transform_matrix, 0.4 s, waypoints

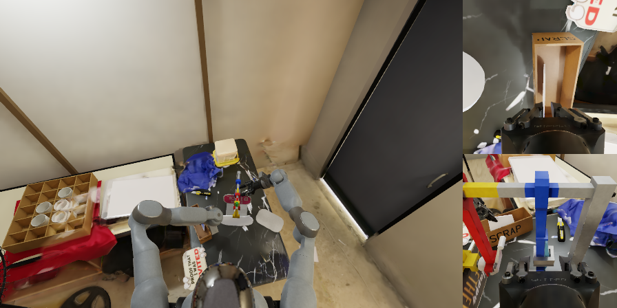R 668 -78 216, 7 77 -63, 100 -8 0, 51. L 518 159 115, 34 28 -90, -46 88 11, 15. Camera -47 -12 1398, 66 -1 -75, -1 -100 1
right matrix: 0.048 0.997 0.066 0.668 0.632 -0.081 0.771 -0.078 0.774 0.004 -0.634 0.216; gripper: 0.051
left matrix: -0.823 -0.457 0.336 0.518 -0.375 0.883 0.282 0.159 -0.426 0.106 -0.899 0.115; gripper: 0.015

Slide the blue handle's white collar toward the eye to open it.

right matrix: 0.052 0.997 0.060 0.666 0.636 -0.080 0.767 -0.072 0.770 -0.002 -0.638 0.209; gripper: 0.000
left gripper: 0.016
